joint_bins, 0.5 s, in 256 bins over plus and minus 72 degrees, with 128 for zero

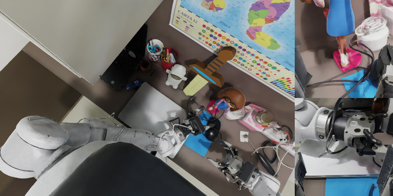R joints 11 -16 -52 -86 -70 -41 -80, 304 -246 170, 3 100 3, 100 -3 0, 87. L joints 72 -95 -26 -80 90 41 0, 421 -158 126, 92 -39 3, -38 -92 -12, 83. Camera 202 30 856, 16 12 -98, 59 -81 0

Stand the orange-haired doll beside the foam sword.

128 128 128 128 128 128 128 183 133 127 124 126 133 125 127 178
